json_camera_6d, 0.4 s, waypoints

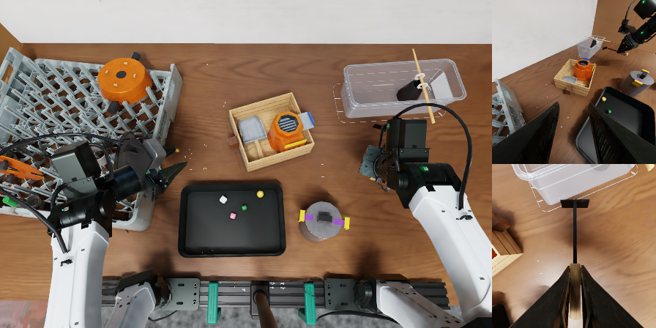R 319 -6 708, 18 -13 97, 94 31 -13, 14. L -147 -11 621, 74 -41 54, 61 74 -27, 39. Camera 789, 0 -33 -94
{"right": {"position": [0.319, -0.006, 0.708], "rotation": [0.286, -0.941, -0.182, 0.941, 0.312, -0.133], "gripper": 0.014}, "left": {"position": [-0.147, -0.011, 0.621], "rotation": [0.287, -0.532, -0.796, 0.614, 0.741, -0.274], "gripper": 0.039}}

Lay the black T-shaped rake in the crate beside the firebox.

{"right": {"position": [0.163, -0.056, 0.669], "rotation": [0.306, -0.944, -0.125, 0.940, 0.321, -0.119], "gripper": 0.000}, "left": {"position": [-0.147, -0.011, 0.621], "rotation": [0.288, -0.531, -0.797, 0.614, 0.741, -0.272], "gripper": 0.040}}
